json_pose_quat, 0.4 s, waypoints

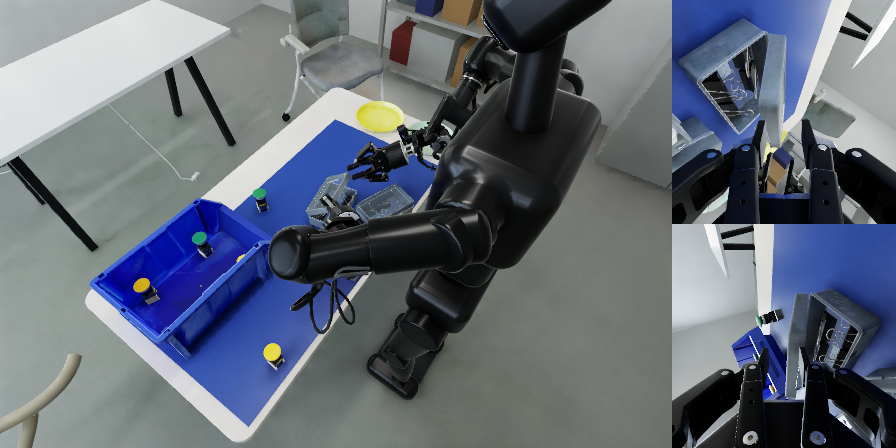R 387 -75 133, 69 57 -44, -47 -11 -87, 34. L 361 70 138, 69 -52 -51, 65 13 75, 33. Camera -49 608 957, 35 -48 -80, -81 -59 0
{"right": {"position": [0.387, -0.075, 0.133], "rotation": [0.500, -0.725, 0.443, -0.169], "gripper": 0.034}, "left": {"position": [0.361, 0.070, 0.138], "rotation": [0.487, 0.650, 0.574, 0.100], "gripper": 0.033}}

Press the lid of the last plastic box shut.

{"right": {"position": [0.377, -0.054, 0.090], "rotation": [0.364, -0.754, 0.539, -0.087], "gripper": 0.000}, "left": {"position": [0.359, 0.043, 0.107], "rotation": [0.380, 0.644, 0.662, 0.047], "gripper": 0.000}}
